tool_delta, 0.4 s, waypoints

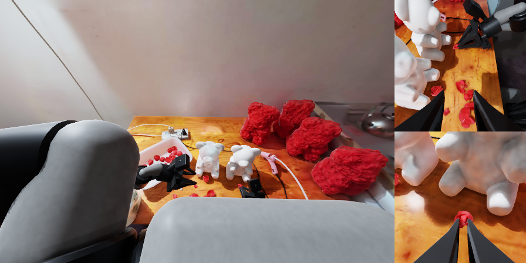R 210 621 232, -21 51 83, 97 1 24, 9. L -11 483 220, 86 51 6, 7 1 -100, 34. Base. Camera 661, 1 72 69, 100 -1 0

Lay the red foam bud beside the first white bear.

R500508529495502502497 L498501485505501497501
